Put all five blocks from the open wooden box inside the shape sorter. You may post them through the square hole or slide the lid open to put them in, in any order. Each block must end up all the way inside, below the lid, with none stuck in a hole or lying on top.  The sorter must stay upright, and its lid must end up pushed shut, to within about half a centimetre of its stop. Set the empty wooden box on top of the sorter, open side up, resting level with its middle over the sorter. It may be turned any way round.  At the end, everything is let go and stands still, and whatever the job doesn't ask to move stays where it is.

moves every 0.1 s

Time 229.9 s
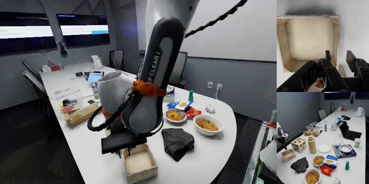C525 R472613336498600501403499476035e547461326

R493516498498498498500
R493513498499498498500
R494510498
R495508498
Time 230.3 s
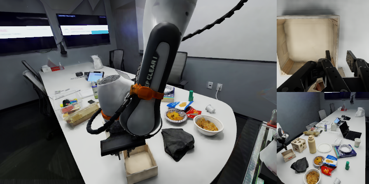C525 R471615336499600501403499476035e546462327

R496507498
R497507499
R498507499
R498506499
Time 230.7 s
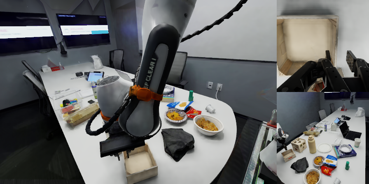C525 R471616336499600501403499475035e545463327

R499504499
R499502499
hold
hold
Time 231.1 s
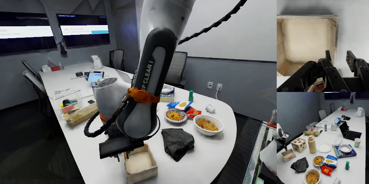C525 R470617335500600501403500474035e544464327

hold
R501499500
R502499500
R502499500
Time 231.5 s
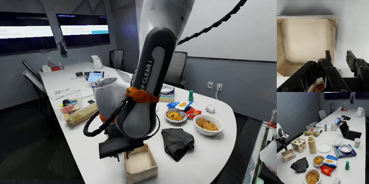C525 R470617335500600500403500474035e544464327

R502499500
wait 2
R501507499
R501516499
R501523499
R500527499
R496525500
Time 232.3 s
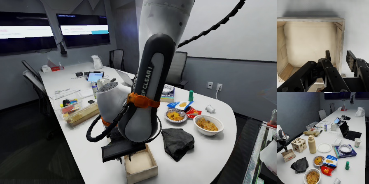C525 R472621335503600500403503474035e542466327

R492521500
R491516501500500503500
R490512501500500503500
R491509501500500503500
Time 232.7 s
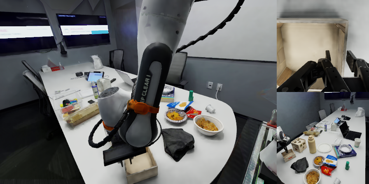C525 R473625335503600500403503474035e540469327

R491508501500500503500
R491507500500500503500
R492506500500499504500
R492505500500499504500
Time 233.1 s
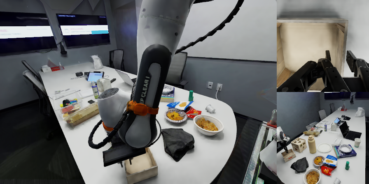C525 R472626335503600500403503474035e539470327

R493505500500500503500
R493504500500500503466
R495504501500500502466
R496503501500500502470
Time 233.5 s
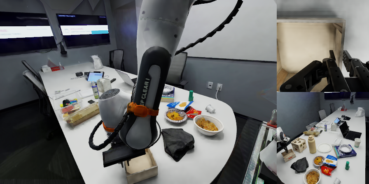C525 R471627335501600500403501474017e539471328

R497502501500500501479
R498501501500500500488
R499500501500500500495
R500500500500500500495
R501500500500500500495
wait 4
R507499499500500498495
R513498498500500497495
R514487497499500497495
R516475497499500496495
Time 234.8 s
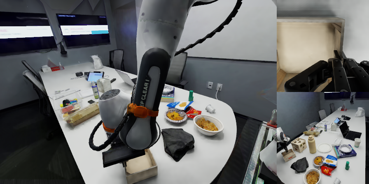C525 R471627335500600500403500474006e539470328

R516457497499500496495
R514440497500500497495
R512425498
R513417497
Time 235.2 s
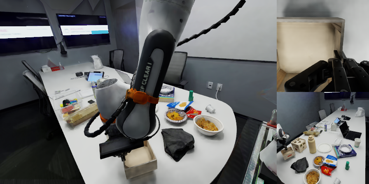C525 R470616336501600500403501474006e545464327

R512413500499500497495
R511413503498500497495
R503419514498500497495
R496425522498500498495
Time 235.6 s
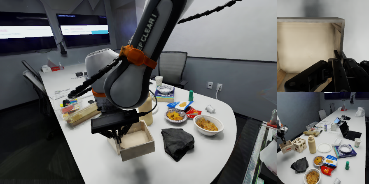C525 R469596339501600501403501474006e555453325

R489444528498500498495
R483460529497500498495
R480474528496500498495
R477486529496499498495
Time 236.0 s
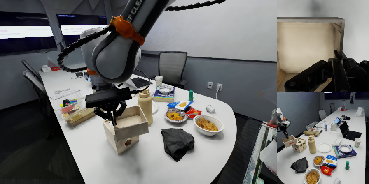C525 R463581352501600503403502475006e559451326

R473493530496499498495
R471499531496499498495
R469503531496500498495
R469505529496500499495
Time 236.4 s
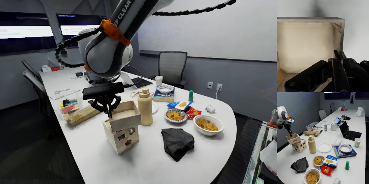C525 R456581363501600503403502474006e554456331

R472505524496500499495
R475504519496499499495
R483501509496499499495
R486503503496499499495
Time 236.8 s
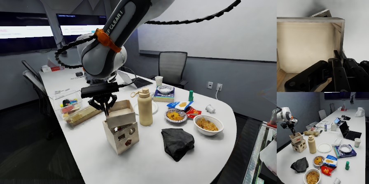C525 R450584371500600503403501474006e549462335

R490504500496500499495
R492505499496500499495
R493504498496500499495
R493503498496499499495
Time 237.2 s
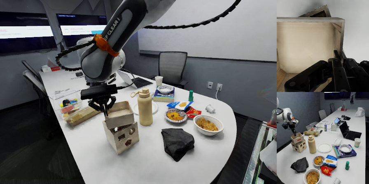C525 R448587373500600503403501475006e547465336

R493502498497499500495
R493502497497499500495
R493502498497499500495
R494500497497499500495
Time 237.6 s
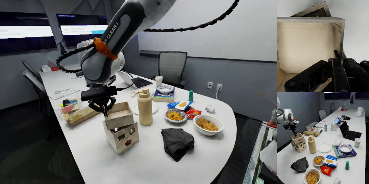C525 R447589375500600502403501474006e546467337

R495498496497500500495
R496496494497500500495
R496495493497500500495
R496494493497499500495
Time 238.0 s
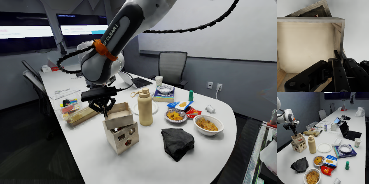C525 R447590375500600502403501474006e545467337

R497494492497499500495
R498495493
R500497494
R501498495
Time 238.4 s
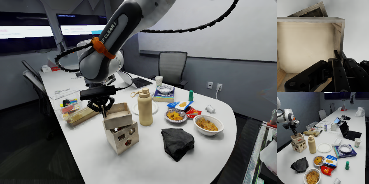C525 R446589374500600500404500474006e545467337

R501498497
hold
hold
R502499502
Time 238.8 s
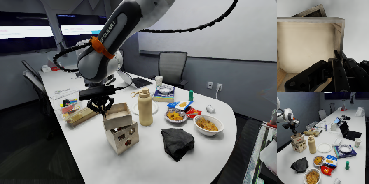C525 R446588373500600500404500473006e545467337

R501500501
R501499501
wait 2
R500503499
R499508499
R499510499
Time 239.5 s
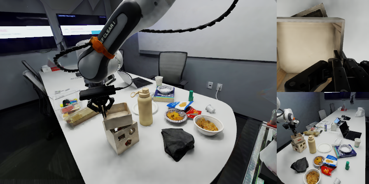C525 R446589373500600500404500473006e545467337

R499512499
R498512500
R498511501
R497508501
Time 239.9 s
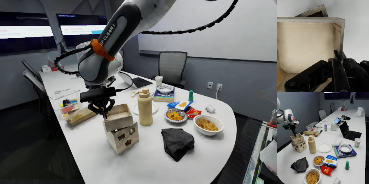C525 R447591373502600499404501473006e545468337

R496507501
R495505501
R495505501
R496505502500501502539
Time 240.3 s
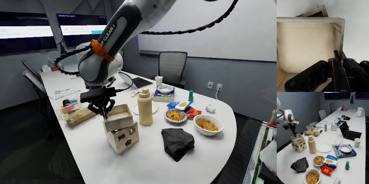C525 R447591373502600499404501473007e544468337

R496505502500501502539
R495504502500501502536
R496504501500501501527
R498503501500501501519
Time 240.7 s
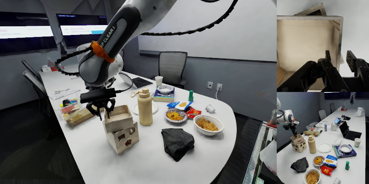C525 R446592373500600500404500473039e544469337

R499502500500501500510
hold
hold
hold
hold
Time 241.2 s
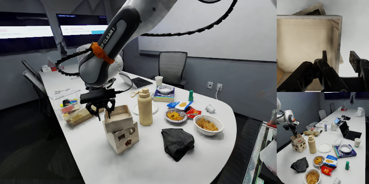C525 R445592373500600500404500474045e544469337

hold
hold
hold
hold
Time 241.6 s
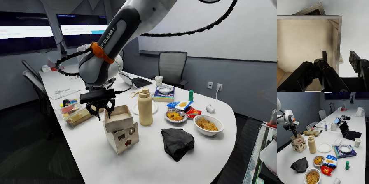C525 R445592373500600500403500474045e544469337

R507498497499500499500
R512497495499499497500
R514487494499499497500
R515476494499499497500
R513458494
R512444494
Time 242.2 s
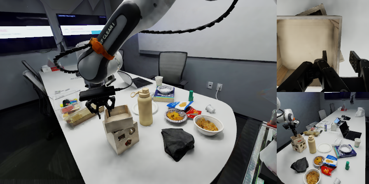C525 R446589373501600500403501475045e545468337

R512436494500499500500
R511435494500499501500
R512454493
R514474493
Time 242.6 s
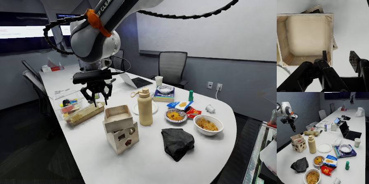C525 R445572374499600501403499475045e550461334

R515491493
R514499493
R513500494
R511498495
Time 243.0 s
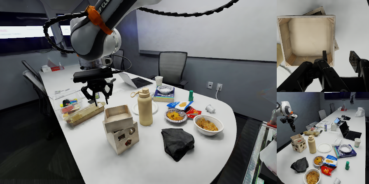C525 R447570373500600501403500475045e551459333

R509496496
R507495497
R505496498
R503498499
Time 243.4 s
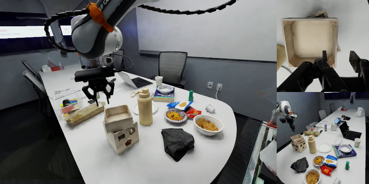C525 R449570372500600500403500474045e552458333

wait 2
R499502501
R498501501
R498501501
R498501501
R498501501
R498501501
R498501501
R498501501
R498501501
R498501500
R498501500
R498501500
R498501500
R498501500
R498501501
R498500501
R498500501
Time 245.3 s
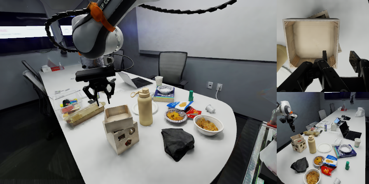C525 R449569372501600500404501474045e553458333

hold
hold
hold
hold
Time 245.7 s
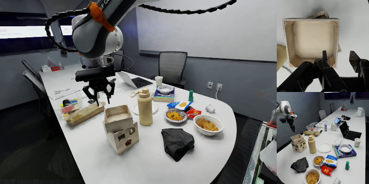C525 R449569372501600500404500474045e553458333

done
